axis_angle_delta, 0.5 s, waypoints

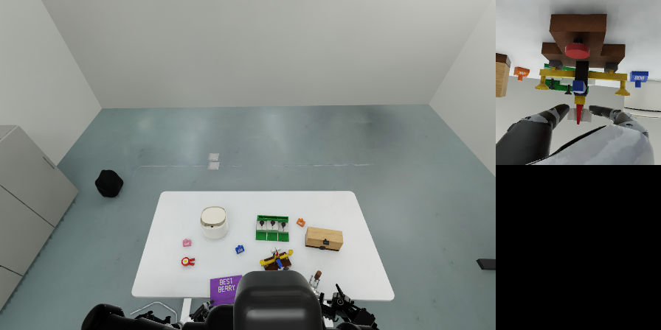R 300 -105 57, 86 15 -48, -22 97 -8, 23, tips -25 136 200, -32 176 214, -39 127 163, -60 130 156, -81 134 150. L 196 205 -37, 78 -63 0, 0 0 -100, 36, tips 28 110 189, 30 182 200, 37 127 148, 58 132 141, 79 136 135. Camera -72 22 1126, 69 1 -73, -2 -100 -3

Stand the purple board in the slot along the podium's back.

right position: 0.0 0.0 0.0; gripper: 2.7; thumb: 0.0 0.1 0.0; index: 0.0 -0.1 0.0
left position: 0.4 -0.5 0.1; rotation: -0.93 0.11 0.35 0.1; gripper: 0.0; thumb: 0.1 1.0 -0.1; index: 0.0 -1.7 -0.2
